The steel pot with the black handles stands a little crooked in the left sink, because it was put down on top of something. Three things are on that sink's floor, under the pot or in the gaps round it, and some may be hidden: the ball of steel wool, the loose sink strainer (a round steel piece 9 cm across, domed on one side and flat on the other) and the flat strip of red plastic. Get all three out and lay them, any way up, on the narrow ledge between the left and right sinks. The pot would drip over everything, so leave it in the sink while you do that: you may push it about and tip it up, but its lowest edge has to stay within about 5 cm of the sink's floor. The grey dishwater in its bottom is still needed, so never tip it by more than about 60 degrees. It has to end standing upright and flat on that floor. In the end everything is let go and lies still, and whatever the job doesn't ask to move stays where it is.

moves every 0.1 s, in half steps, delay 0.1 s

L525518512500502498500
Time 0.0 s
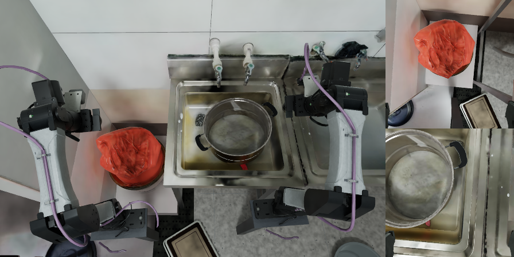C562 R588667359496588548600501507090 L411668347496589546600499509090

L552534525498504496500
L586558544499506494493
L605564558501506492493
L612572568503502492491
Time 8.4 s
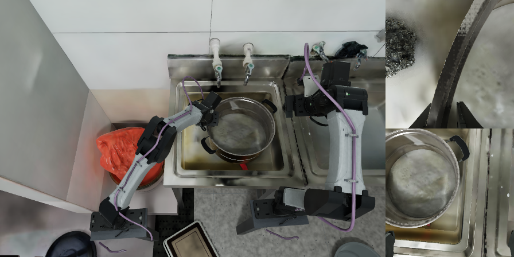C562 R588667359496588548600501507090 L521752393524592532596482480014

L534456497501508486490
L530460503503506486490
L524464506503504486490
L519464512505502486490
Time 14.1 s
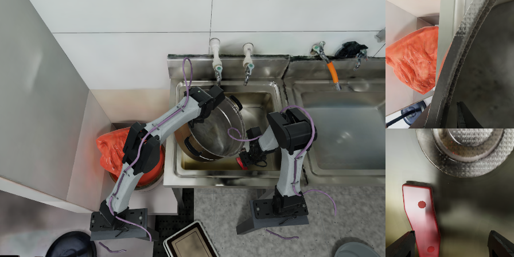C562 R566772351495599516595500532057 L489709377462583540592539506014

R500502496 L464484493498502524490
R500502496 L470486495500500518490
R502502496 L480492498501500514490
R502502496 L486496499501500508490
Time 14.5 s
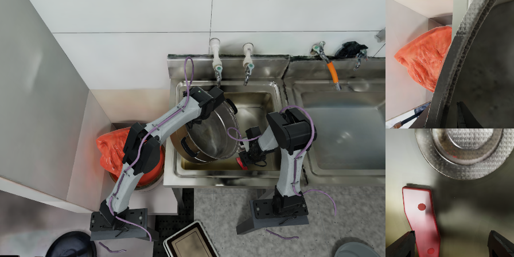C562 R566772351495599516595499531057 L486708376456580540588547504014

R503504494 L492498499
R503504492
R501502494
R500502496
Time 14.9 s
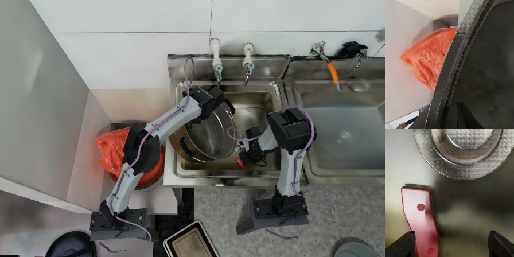C562 R566772351496599515595499531057 L485707376454579540587548505014

hold
hold
hold
L498504500
L498504500
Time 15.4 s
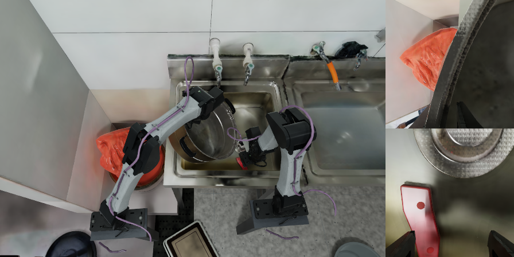C562 R566773350496599515595499531057 L485707376454579541588548505014

L498506500
R480506498500488504500 L498506498
R460512494497478508500 L498504498
R452526496497474508500 L500504500
R452534500499474510500
R468532503501482508500
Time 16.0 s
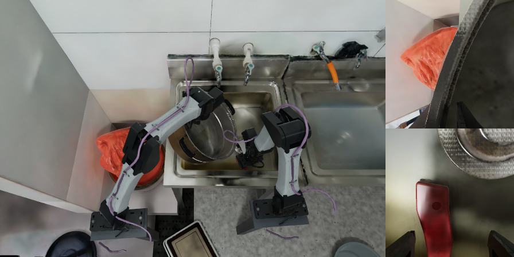C562 R561777348494599511592501540057 L485707376454579540587549504014

R479522506503490508500
R487514511505494509500
R487512513505494507500
R489510511503494506500
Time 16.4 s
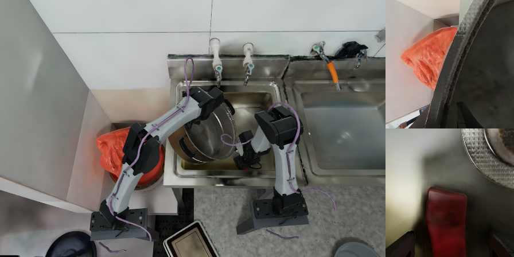C562 R560780348493599510591502542057 L485707376454579540587549504014

R489510511503496506500
R489510511503496506500
R489510511505496507500
R489510511505496507500
R489510511505496507500
R489510511503496506500
R489510511505496507500
R489510511503496506460
R489510511503496506460
R484510505501494510463
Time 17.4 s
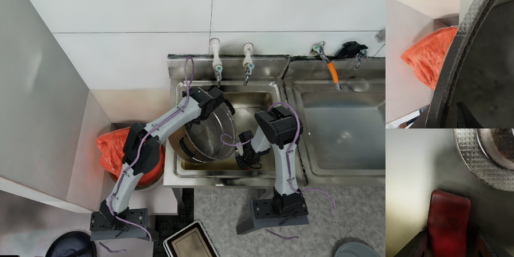C562 R561780349495599512591499542029 L485707376454579540587549504014

R482508500501494510473
R484508501501494510473
R484508501501494510473
R488494503501494510490
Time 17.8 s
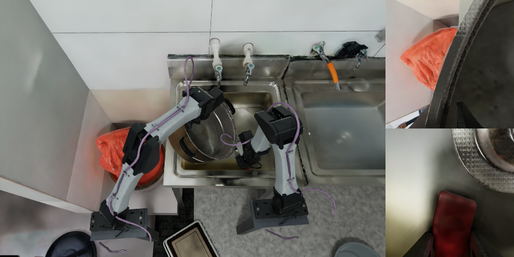C562 R561780349495599512591499542029 L485707376454579541587548504014

R493480505501494510490
R509458507499496512490
R523438510501500514490
R549416512501504512490
R562408506497506510490
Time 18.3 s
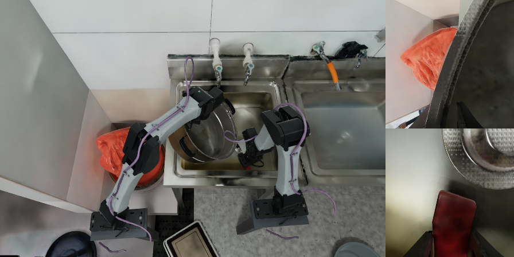C562 R565773351491599513592503540029 L485707376454579541587548504014

R575392493493508509490
R582380481489508507490
R584366477489510507490
R580362477488508505490
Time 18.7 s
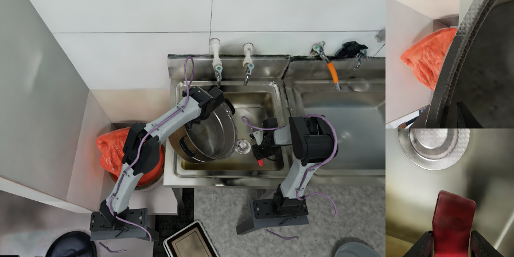C562 R579755354491598515595504530029 L485707376454579541587548504014

R581364469488508503490
R582368461486510503490
R596384454486512503490
R608398455488516501490
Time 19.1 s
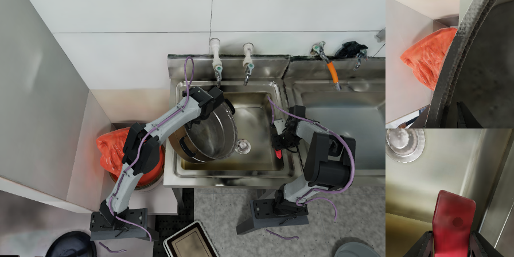C562 R595734354494599515598503519029 L485707376454579541587548504014

R606460459492514499490
R596514464496510500490
R561554473
R537572485498498500490
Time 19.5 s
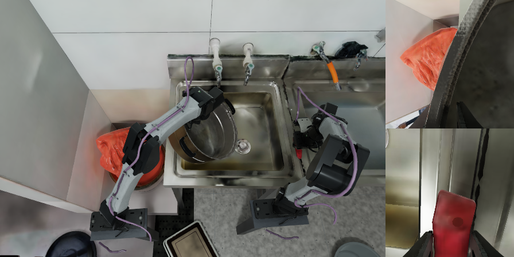C562 R613731348496599511600504506029 L485707376454579541587548504014

R516564497502494498490
R511548509508494497490
R511526513510494495490
R509510511509496495490
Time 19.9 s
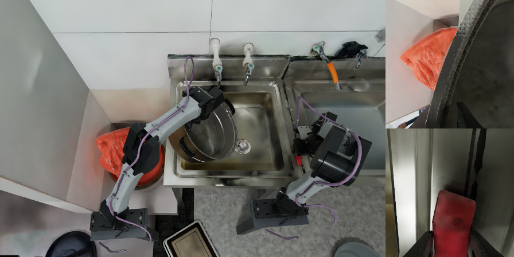C562 R613741347495599509600504508029 L485707376454579541587548504014

R507502509506496497490
R504500504
R504500500
hold
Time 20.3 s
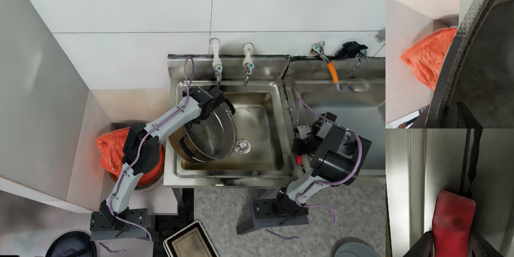C562 R614741348496599511600503508029 L485707376454579541587548504014

hold
hold
hold
hold
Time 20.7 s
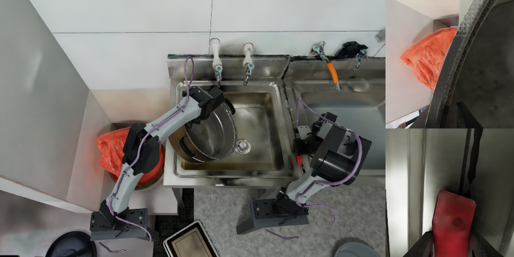C562 R614741348496599512599502510029 L485707376454579541587548504014

hold
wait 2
R498500502502502500518
R498500502502502500518
R498500502502502500516
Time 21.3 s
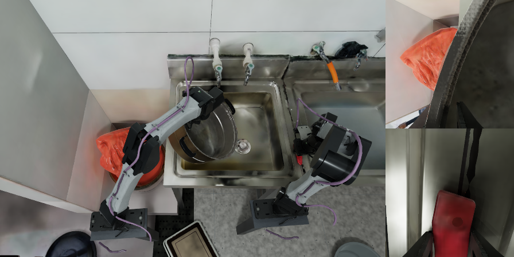C562 R614741348497599512599502510045 L485707376454579541587548504014

hold
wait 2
R498454500
R498410500
R475384514498512502500
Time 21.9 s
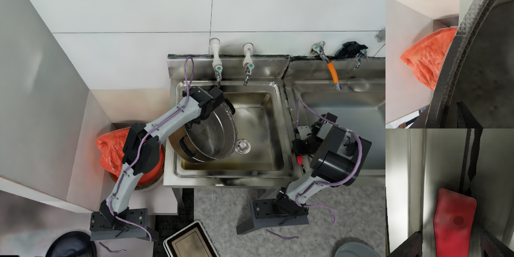C562 R614738347496599512600503510045 L485707376454579541587548504014

R451382528494522501500
R409448532484540505511
R383510526473554508511
R385560526469568505512
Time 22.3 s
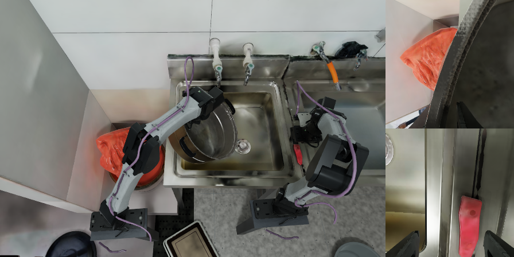C562 R602725355496599512600504500056 L485707376454579541587548504014

R398584535470578503507
R415598551476582498510
R422600567484582497506
R429606578488580497505
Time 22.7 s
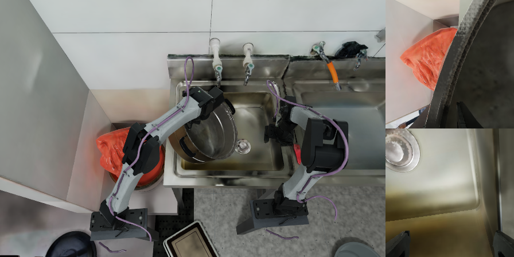C562 R584742358494600494595504468068 L485707376454579541587548504014

R431610580490578499500
R435612575490574501500
R434610566492568503500
R441594555492558503500
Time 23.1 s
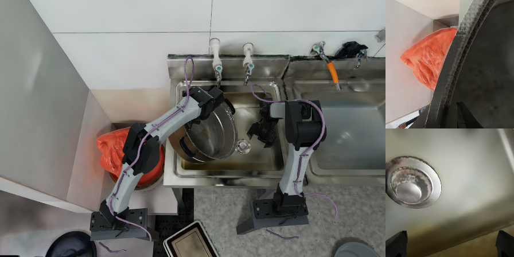C562 R573761367491599488579499438070 L485707376454579541587548504014

R448580548494550503500
R467546533496534502500
R482522520498522500500
R493508509498512498500
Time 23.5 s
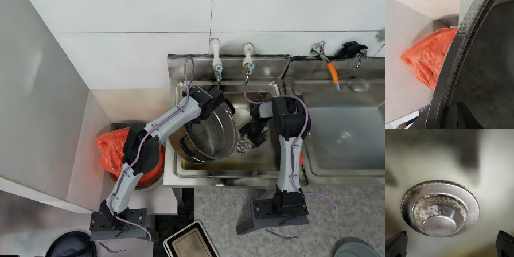C562 R567770372486598487565499424070 L485707376454579541587548504014

R497506508498506496500
R499506506
R499506506
R500506500
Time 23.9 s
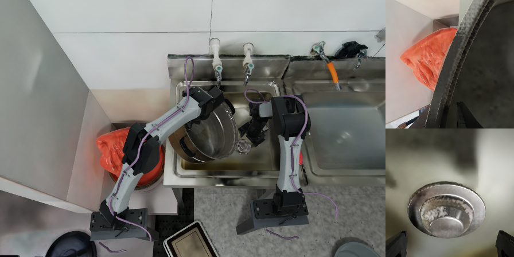C562 R566770374486598489563500422070 L485707376454579541587548504014

R503508494
R503506492
R505502494
R504500496
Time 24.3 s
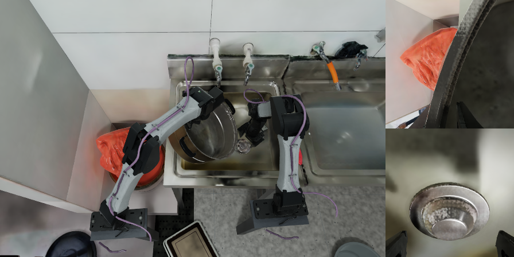C562 R566771373486598487563499422070 L485707376454579541587548504014

hold
hold
hold
hold
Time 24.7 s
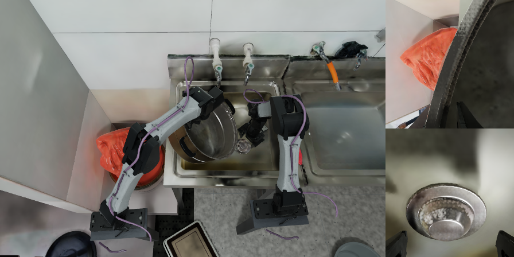C562 R566771373487598487563498422070 L485707376454579541587548504014

hold
R486508497
R473516492
R471532491
R477546492
R491546493
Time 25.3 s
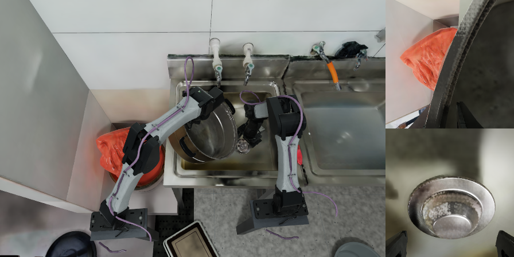C562 R562774372488598486564497424070 L485707376454579541587548504014

R498536498
R500526502
R500522504
R500518502
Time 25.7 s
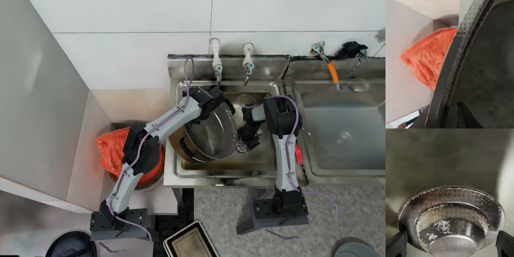C562 R562779371488598486564497423070 L485707376454579541587548504014

R500512500
R500510500
R500510500
R500510500
R500510500
R500510500
R500510498
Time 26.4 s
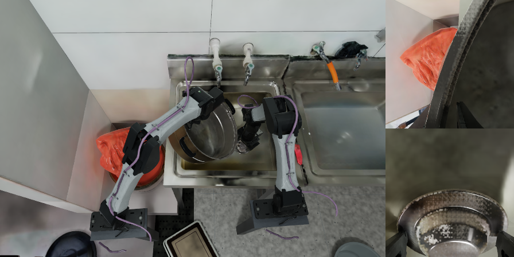C562 R562779372488598487564498423070 L485707376454579541587548504014

R500508498
R502508496
R502508496
R502508496
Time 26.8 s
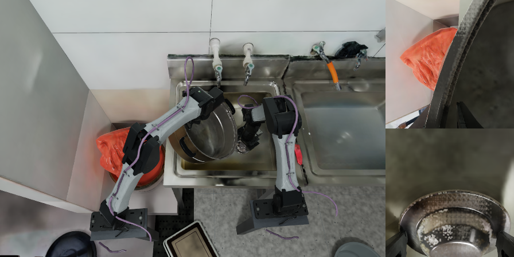C562 R562779372487598487563498423070 L485707376454579541587548504014

R502508496500500500460
R502508496500500500460
R505508494500500498460
R505508494500500498460
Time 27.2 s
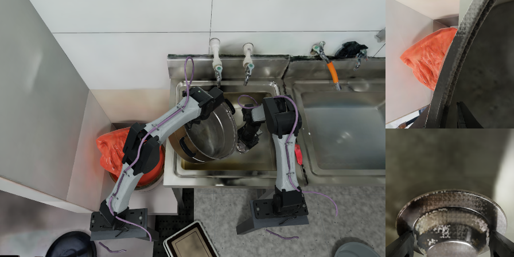C562 R562779372486598487563499423059 L485707376454579541587548504014

R505508494500500500460
R508492497
R514478499
R522454502
R530430505
R545392508500498498490
R553360515
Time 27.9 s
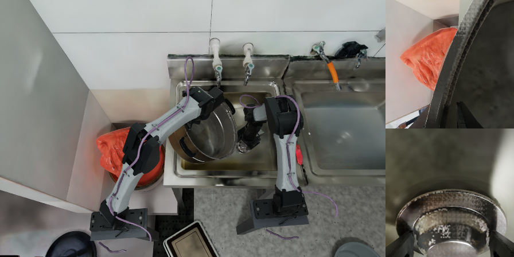C562 R565775371486598486562497421059 L485707376454579541587548504014

R563340514502494496490 L512508499498500496490
R570336506500492496490 L524514498499500490490
R582336499498492496490 L540524498499500484490
R591336490496490496490 L554528497500500478490
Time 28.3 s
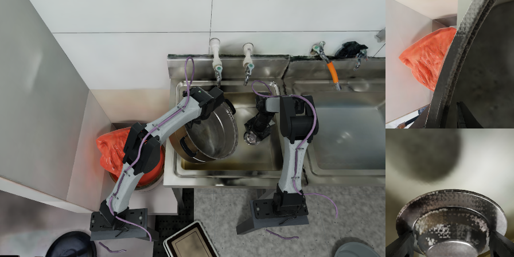C562 R575755376487599489561499421059 L486708376456580540588547504014

R604340483494490497490 L573536496500500472490
R612344480494490497490 L587544496499500468490
R627368475494490499490 L599554497500500460490
R635388468494490501490 L604560499500500454490
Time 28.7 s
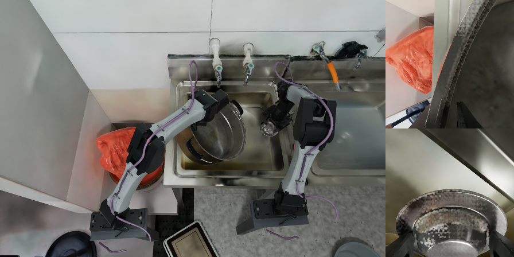C562 R593736378488599490560499420059 L495715375464584540592538503014

R628440465494488503490 L596570501501502448490
R613486468494488503490 L588582504501502444490
R571528472494486503490 L584592503499502444490
R538550479494486503490 L586578506499506442490
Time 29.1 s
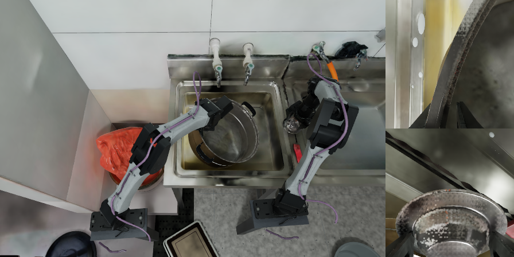C562 R612732375487599489559499419058 L503728375476589538597525503014

R511544491498486502490 L597558515504506438490
R502536498502488502490 L599560517506508438490
R504516500504492500490 L589552514503508446490
R504502500504494500490 L583550511500508450490
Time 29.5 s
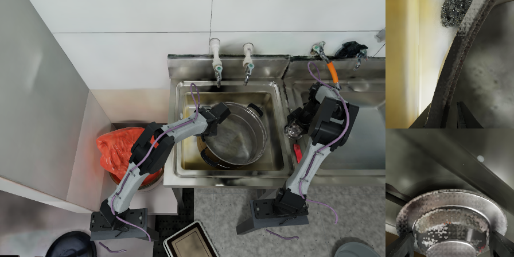C562 R615740373486598486562498422058 L511741375495592538600505502014

L579544513500508454490
L577542511500508456490
L564544508501506466490
L550546504500504476490
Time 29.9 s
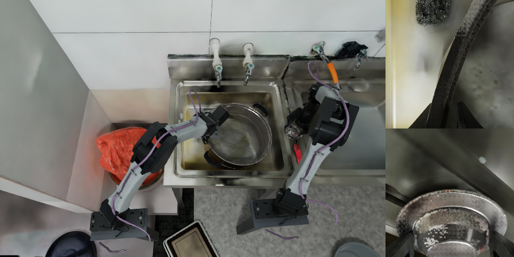C562 R615740373486598486562498422058 L516747376504592539600495501014

L536550503500502482490
L526556502499502488490
L518550502499502492490
L514542499499502494490
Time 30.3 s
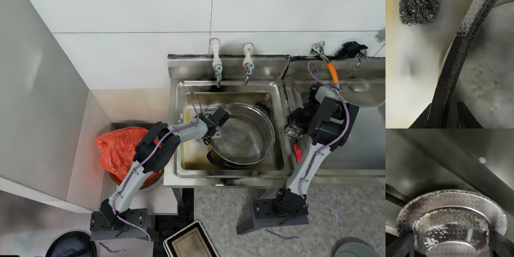C562 R615740373486598486562498422058 L519750377508592539599490503014

L510536497
L509532495
L507530495
L507530495
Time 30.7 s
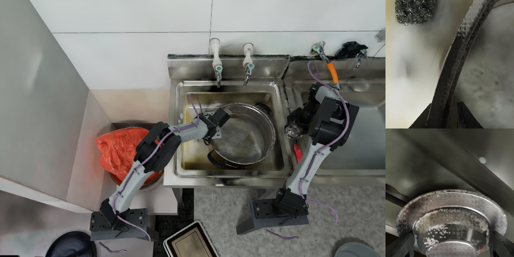C562 R615740373486598486562498422058 L519751378509591540599489503014

L507528495
L503522492
L499516492496504502490
L495512490496504504490
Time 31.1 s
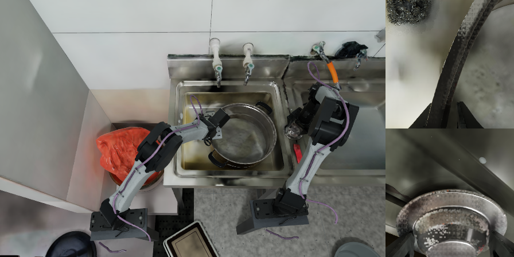C562 R615740373486598486562498422058 L521754378511591540599486503014

L495510490496504504490
L495508490496504504490
L495508490496504504490
L493508491498504504490
L493508491498504504490
L493508491496504504490
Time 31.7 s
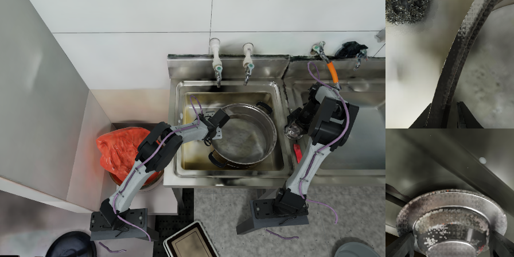C562 R615740373486598486562498422058 L521754378512591540599486503014

L493506491496502504490
L493506489498502504490
R500498500502496500518 L495504491498502504540
R500500500502496500518 L493506491498502504540
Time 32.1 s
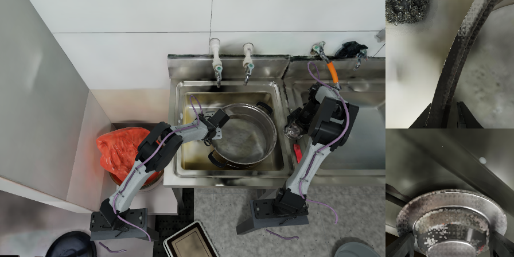C562 R615740373486598486562498422059 L521754378512591540599486502023

R500500500502496500516 L495504491498502504530
L494500495
L494498497
L494498499
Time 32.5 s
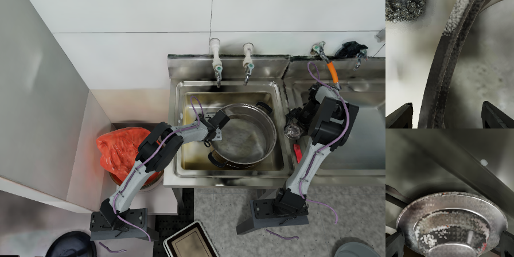C562 R615741374486598487563498422074 L521755377512591539599488499052

R500450498 L488474499
R500402498 L484448501
R464376499506498497500 L484406503
R427358504515498493500 L491364507
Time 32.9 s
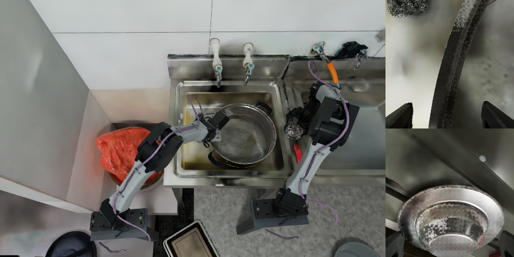C562 R615738374486598486564498423074 L519754376510592537599490500053

R380386499521498492500 L468342503
R346428498523498492500 L440336501
R338472498523502492500 L392364490502498500500
R344492510527506490500 L357398483
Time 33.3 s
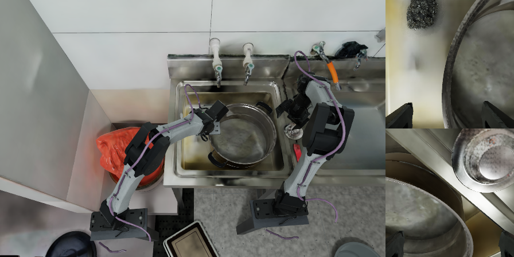C562 R593725373492599494569501428074 L513729375512591540599487500053

R353492527533510487500 L340434476497498508500
R356488537539512485500 L342448474497502508500
R358486544541514486500 L347446476500504504500
R360488544539514485500 L353442477502506502500
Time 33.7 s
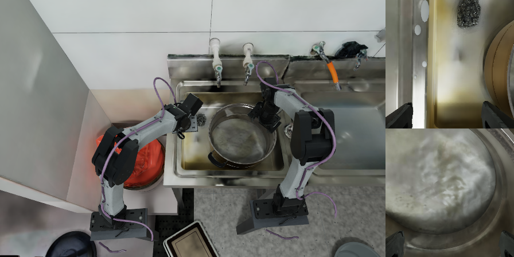C562 R566729373499600504573504431074 L486720370507592538600491503053

R361490548539514487500 L353440477504506502500
R361496548535514487500 L353444477504508502500
R361504554531514487500 L356450473502508502500
R360502562531512487500 L360454473502510504500
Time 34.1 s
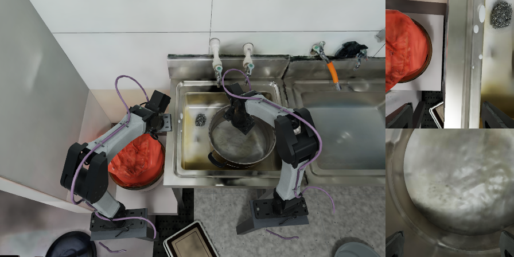C562 R542732377506598518575508434074 L460710366506592540600492504053

R363498570529510487500 L382462473500510504500
R367496572527510486500 L404468475500512504500
R381500578523506486500 L447484483498512502500
R397506577518504483500 L479494488498512500500
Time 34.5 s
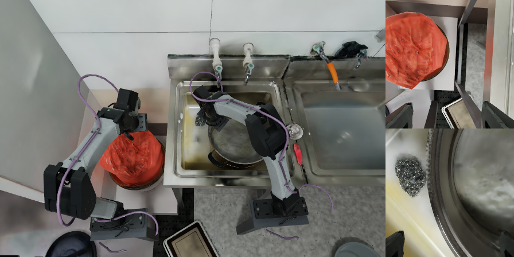C562 R516737388510595530576512436074 L442705363503591540600495504053

R422520587514496483505 L499500494498510498500
R441534597511492485505 L502498496500506498500
R482560593507484487500 L502496500
R511580583507478487500 L502496500
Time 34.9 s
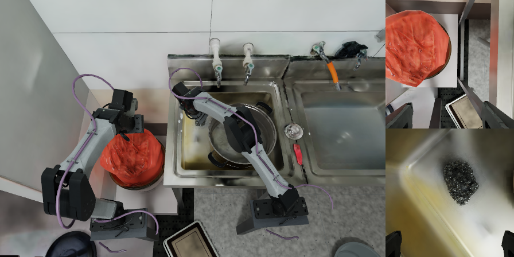C562 R500745403511592538579515441079 L442705362505592539600495500053

R542588564505476488500 L500494502
R549586563509476495500 L502496502
R538572552512478499500 L500496502
R520564544514478503500 L500496502
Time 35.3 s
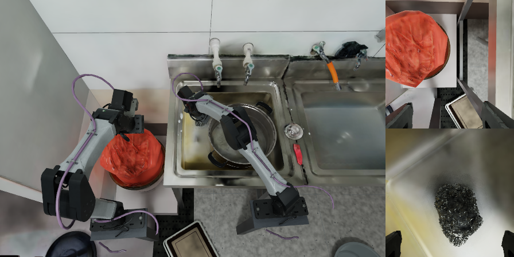C562 R511763409514592537585508448079 L442705362506592539600494499053

R499534534514482505500
R488510527511488507500
R480490522509492507500
R482484519507494507500
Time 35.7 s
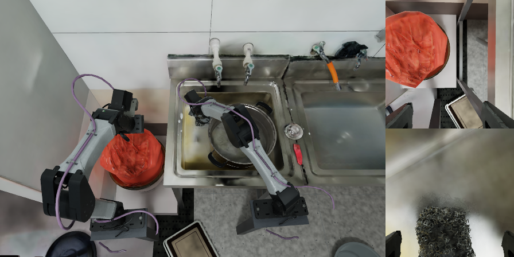C562 R512769412510591541588510454079 L442705362506592539600494499053

R489486511506496505500
R491486509
R493488505
R495486506
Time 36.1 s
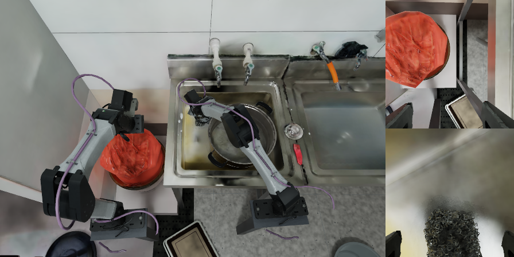C562 R512769413509590542589512455079 L442705362506592539600494499053

R495486506
R495486506
R498486504
R498488504
R498488504
R498488504
R498488504
R498488504
R498488504
R498488504
R498492502
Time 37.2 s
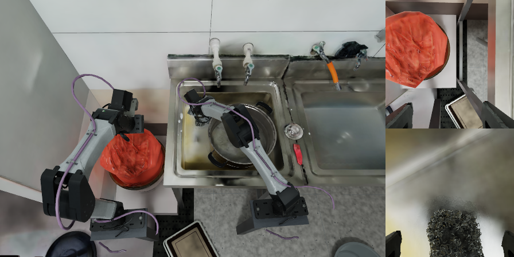C562 R511768413508590543589513456079 L442705362506592539600494499053

hold
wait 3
R495522493
R489540489
R487558485
